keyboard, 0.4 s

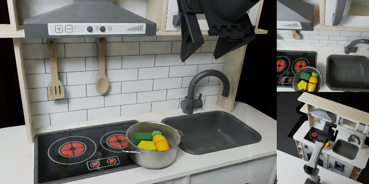R 126 110 457, -30 64 71, 92 -1 39, 74. Camera 417, 2 39 92, 100 -5 0

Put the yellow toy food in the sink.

> a14 f21 s4 k3 e7 x27
